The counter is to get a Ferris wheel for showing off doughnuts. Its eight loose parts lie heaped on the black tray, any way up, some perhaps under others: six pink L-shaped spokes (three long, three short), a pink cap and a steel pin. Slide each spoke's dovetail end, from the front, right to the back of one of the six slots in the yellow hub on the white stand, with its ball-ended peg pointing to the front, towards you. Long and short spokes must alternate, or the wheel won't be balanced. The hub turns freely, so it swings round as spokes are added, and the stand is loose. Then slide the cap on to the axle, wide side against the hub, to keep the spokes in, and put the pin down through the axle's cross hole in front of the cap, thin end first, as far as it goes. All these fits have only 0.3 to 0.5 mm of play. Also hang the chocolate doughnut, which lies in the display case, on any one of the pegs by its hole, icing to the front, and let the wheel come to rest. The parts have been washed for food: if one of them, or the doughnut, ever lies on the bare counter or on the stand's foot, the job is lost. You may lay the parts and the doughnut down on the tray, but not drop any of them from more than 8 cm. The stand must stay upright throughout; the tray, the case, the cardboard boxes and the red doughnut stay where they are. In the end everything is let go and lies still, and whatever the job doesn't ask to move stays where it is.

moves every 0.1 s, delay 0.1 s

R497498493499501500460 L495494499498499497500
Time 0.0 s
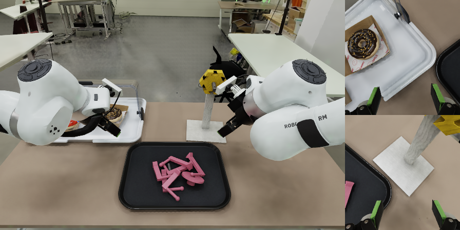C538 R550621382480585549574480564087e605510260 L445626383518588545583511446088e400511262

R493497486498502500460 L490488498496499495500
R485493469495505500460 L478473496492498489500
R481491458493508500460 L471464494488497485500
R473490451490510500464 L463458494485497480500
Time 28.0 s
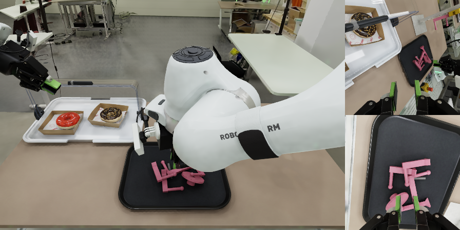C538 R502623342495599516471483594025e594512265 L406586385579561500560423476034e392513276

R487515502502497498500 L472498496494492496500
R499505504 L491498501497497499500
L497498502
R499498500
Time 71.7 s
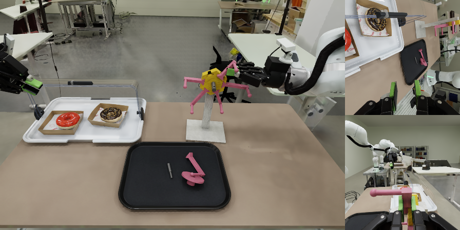C538 R546574399401491509509499600015e608516292 L396585384581558504558419488034e391513277

R500500505500501499490
R500500504
R501501505500502499490
R501501503
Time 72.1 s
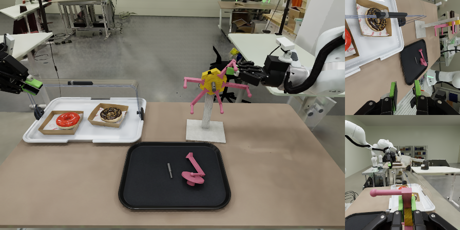C538 R546574401401492510510498599015e608516293 L396585384581558504558419488034e391513277

R501501502
hold
hold
R500501501500500499519
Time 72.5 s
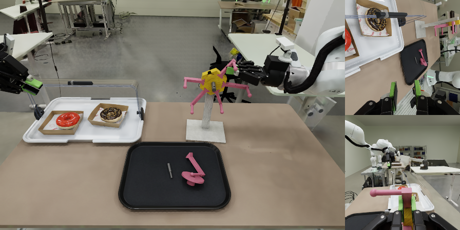C538 R546574401401492511511499599015e608516293 L396585384581558504558419488034e391513277

R500501501500500500519
R500501501500500500519
R500499499501500500510
hold
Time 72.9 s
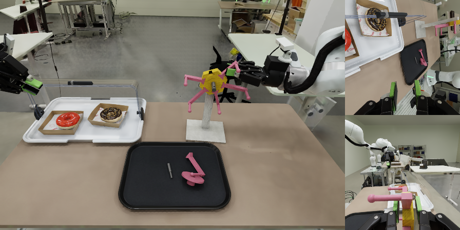C538 R546574402401492512512498599034e608516293 L396585384581558504558419488034e391513277

hold
hold
hold
hold
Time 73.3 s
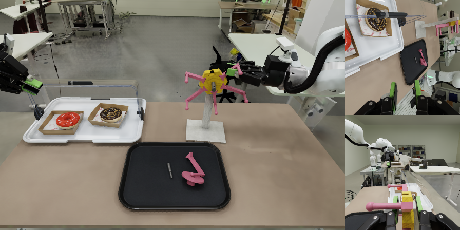C538 R546574402401492512512498599033e608516292 L396585384581558504558419488034e391513277

hold
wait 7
R504500499 L509502495501502503484
R509500499 L518504491501505506484
R520492497 L538508482502512514487
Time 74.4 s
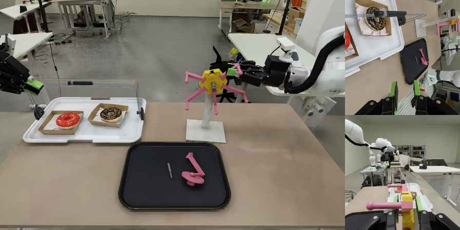C538 R547574402401493512512498599033e609516291 L400586382579561501560422484021e391513274

R528485496 L549512476503516519500
R537478493495500498500 L560514472504518522500
R539478492491502496500 L560514470504518522500
R543491487483505492500 L559515470504519523500
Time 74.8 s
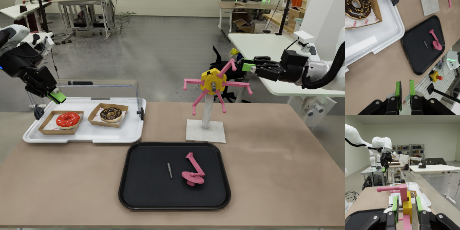C538 R562567400401496514514503599033e610514285 L423591370557581486573442463018e391511263

R545505483476508488500 L560514473505519523500
R547517480472511485500 L559514473505518523500
R546517480469511484500 L558513473504518523500
R547520479468511484500 L559514476504519523500
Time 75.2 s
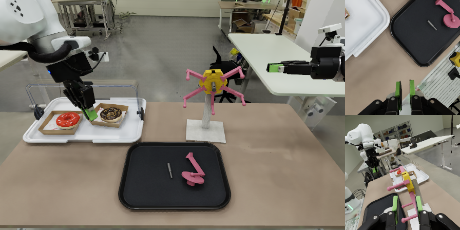C538 R581571392406523525532537587033e610511272 L449596358523596481573470438018e395511261

R548521480468511484500 L560516481504519523500
R549521480468511484500 L561520489504519523500
R548519480468511483500 L562520494504519523500
R546518482470510484500 L563522498503515520500
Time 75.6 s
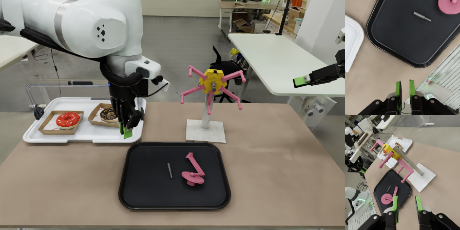C538 R599579385417551523553559560033e609510265 L472603351490598485559493420018e406512269

R544517482472509485500 L564522499503512517500
R531512487479506490500 L564521499502507510500
R521508493486504494500 L565521499501503505500
R508503497493502498500 L565522499
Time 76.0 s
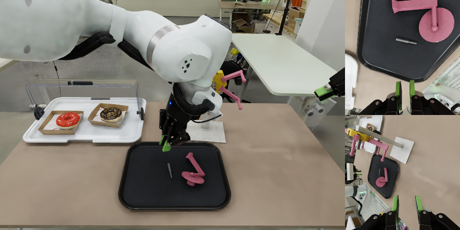C538 R615585379430571511570564531033e610510267 L499614349469595491546507411018e427520285

R504501499 L564523498
L554523497
L542523498
L521519500
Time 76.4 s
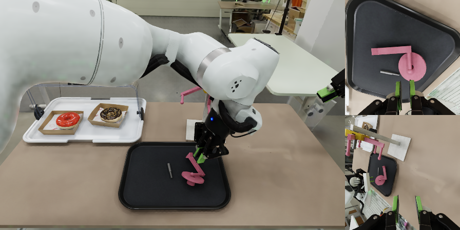C538 R616586378431572509571564528033e610511268 L523624347469595491546507411018e443533294

L508514500
L499506501
L500501502
hold
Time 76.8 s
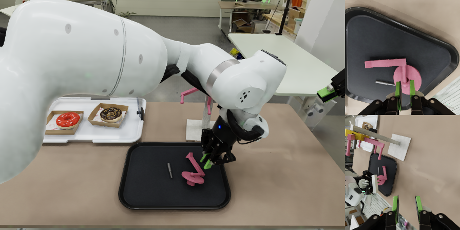C538 R616586378431572508571565528033e611511268 L527629347468594491546507411018e447537296

hold
L498499501
L496497501
L495496501
L494496500499501501500
L496498500
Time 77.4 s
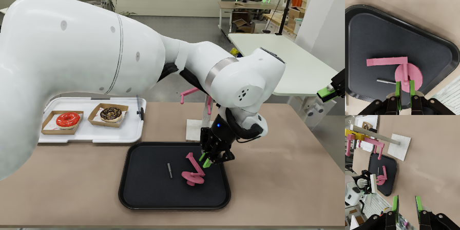C538 R616586378431572508571565528033e611511268 L526627347468594491545507411018e446536296

hold
hold
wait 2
L498506500
L496511499
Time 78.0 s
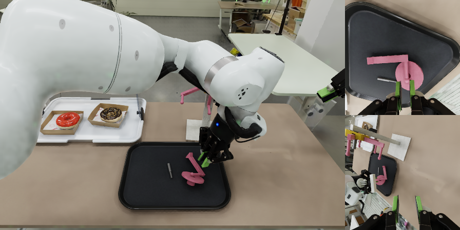C538 R616586378431572508571565528033e611511268 L525627347467594491545507411018e446536296

L493521498
L491526497
L491524498
L492518499
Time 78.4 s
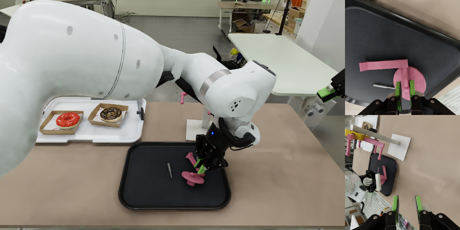C538 R616586378431572508571565528033e611511268 L522637346467594490545506411018e445536297

L495510500
L497506499
L499502500
hold
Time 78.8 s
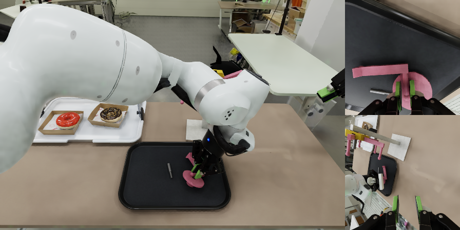C538 R616586378431572508571565528033e611511268 L521640346467594490545506411018e445535297

L499500501501499500482
L499500500501499500482
L499500500500500500485
L500500500500500500492
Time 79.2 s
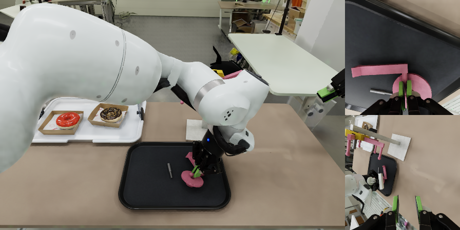C538 R616586378431572508571565528033e611511268 L521640346467594491546507411008e445535297

L500500500500500500492
L500500500500500500492
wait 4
L500496500
L500492500
L500478500
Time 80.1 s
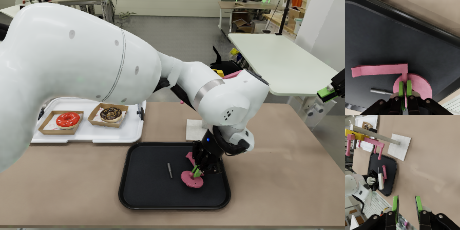C538 R616586378431572508571565528033e611511268 L521639346468594491545507411008e444534296

L500468499
L500467499
L499475499
L499490499
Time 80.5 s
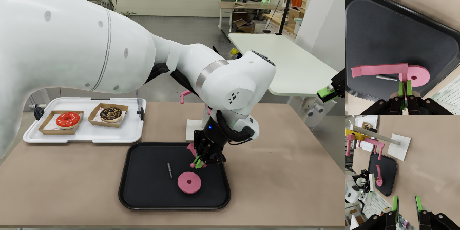C538 R616586378431572508571565528033e611511268 L521628346468594491545507411008e443532295

L500497499
hold
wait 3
R491502498503498501508 L499499500499497496492
R482504496506497501508 L498497500498493492492
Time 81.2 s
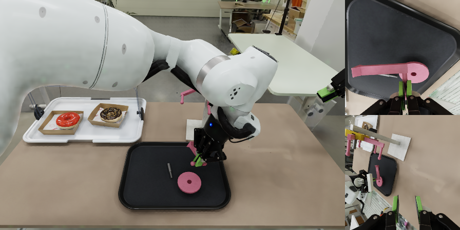C538 R616586378431572508571564529035e610511266 L521626346469594490547506412008e440530294

R462508491513494504506 L494492501495487482492
R449510488518492505500 L492489500493482476492
R438514485520490506500 L489488501492479471492
R437515487521490506500 L489489499492479471492
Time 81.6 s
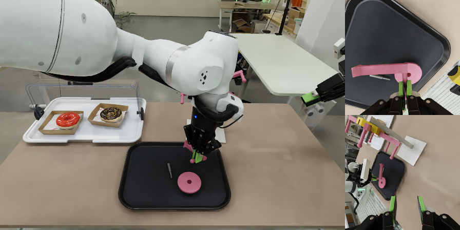C538 R599589374426566513563561548041e607511259 L519622347497598479563485424008e430523290

R435515487521489507500 L492488498492478470492
R437515486521490507500 L492487499492478470492
R436514486521490507500 L492487500493478470492
R436514486521490507500 L492487500493477470492
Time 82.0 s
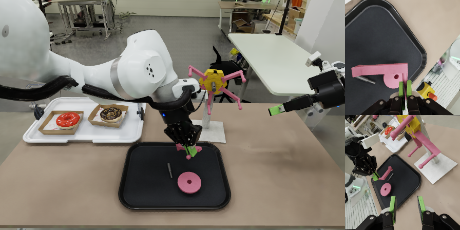C538 R573594368417553518547548575041e605512249 L516617348545585475570448450008e416515279

R437514486521489507500 L492486500492477470492
R437514487521489507500 L491485501493478469492
R437514487521490507500 L490485502493478470492
R437516487521490507500 L490484502493478471492
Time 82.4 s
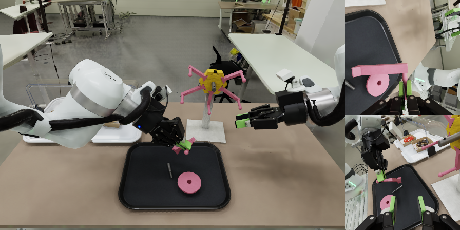C538 R546599362409539516528525593041e607512249 L513611349583555488552417480008e408512270

R441515489519491506500 L486478502495483477492
R444514492516492505500 L482473503497487482492
R454511498510495503500 L482474502498493491492
R463510501506498502500 L485481501499497496492
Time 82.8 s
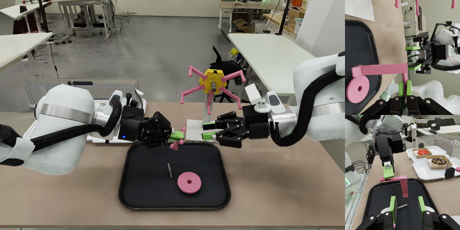C538 R522605357405527512513503599041e605511258 L507601350596527506527404496008e402511263

R478506503 L493491501
R486504501 L497497501
R495502501 L499502499
hold
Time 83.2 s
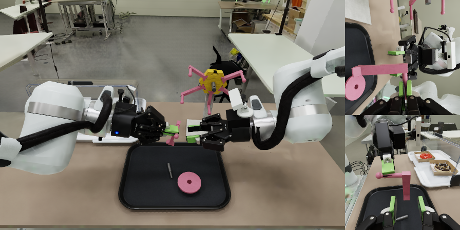C538 R513607357404526512512499599041e603511265 L504598351596525508525403497008e399511260

R501502501
hold
hold
hold
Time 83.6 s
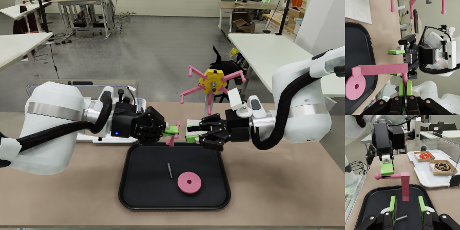C538 R513607357404526512512499599041e603511265 L504598350596525507526403497008e399511260

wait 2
R495501500
R490502500499500501500
R483504501
R483505503
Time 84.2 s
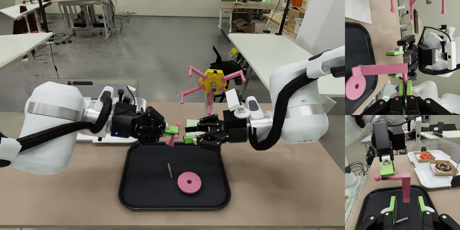C538 R509608357404525512512500599041e602511267 L504598350596525507526403497008e399511260

R485504503
R491501502
R493501501
R493501501
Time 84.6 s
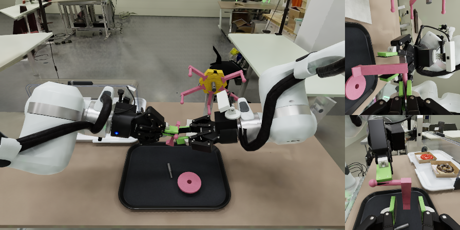C538 R505609358404525512512500599041e600511270 L504598350596525507526403497008e399511260

R491502501
R492502502
R494502502
R494501502
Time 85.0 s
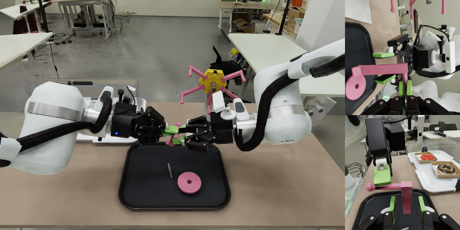C538 R502610358404525512512500599041e599511271 L504598350596525507526403497008e399511260

R494501501
R496500501
hold
R500499501500501501460
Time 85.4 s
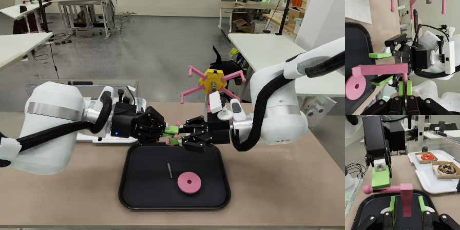C538 R500610358404525512512500599041e599511273 L504598350596525507526403497008e399511260

R500500500500500501460
R500500500500500500461
R500500500499500500470
R500499501499500500479
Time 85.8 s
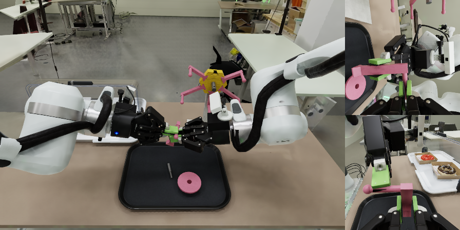C538 R500610359404525512512500599016e599511273 L504598350596525507526403497008e399511260

R500500500500500500484
R500499500500500500484
R500499500500500500484
R500499500
R500500500
R500500500
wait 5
L501500499500500500516
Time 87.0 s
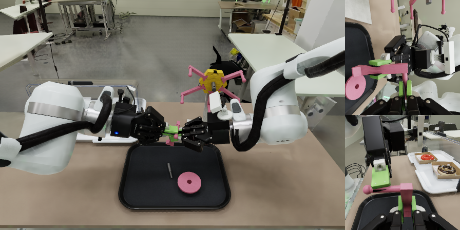C538 R500610359404525512512500599016e599511273 L504598350596525507526403497008e399511260

L501500499500500500516
L501500500500500500515
L499499503500499500506
L499498502
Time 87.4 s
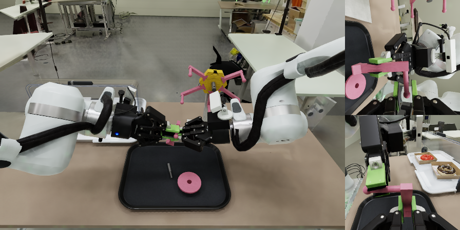C538 R500610359404525512513500599016e599511273 L504598350596526507526403497024e399511259

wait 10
L495499500
L490498500
L474494498
L463490496
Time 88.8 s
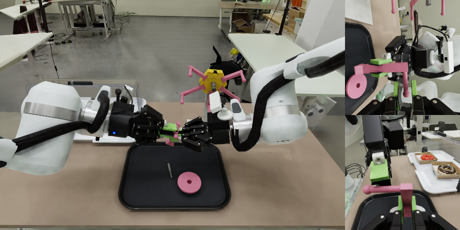C538 R500610359404525512512500599016e599511273 L501597350596526508526403497024e397511257

L449487498500501501500
L444487500
R504491500 L438490510500502504500
R508482500499500498490 L436493516501503506500
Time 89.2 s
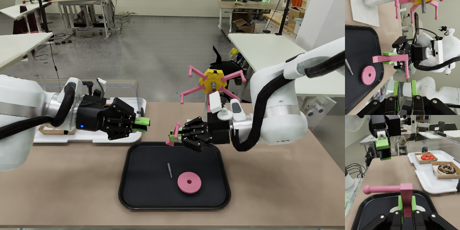C538 R501610359404525512513500599016e600511269 L478592352596528508528404496024e391512248

R518461498498500496490 L434494523501503507500
R524449497497500493490 L435494525500503507500
R529439496497499493490 L434497526500503508500
R530440496497499492490 L434496527501503508500
